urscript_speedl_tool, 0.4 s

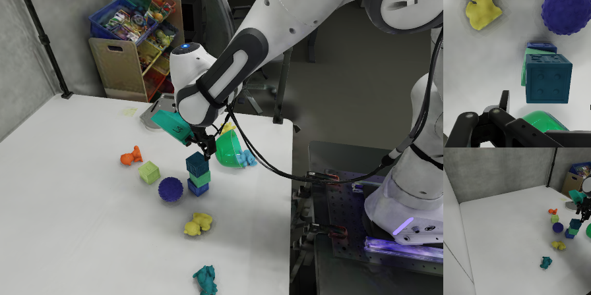R -75 624 622, 2 100 0, -70 2 72, 88. Camera 813, 0 70 72, 100 0 0

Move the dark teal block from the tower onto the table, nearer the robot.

speedl(in_tool([0.000, 0.000, 0.080, -0.01, 0.00, -0.01]), a=5)
rq_move(0)
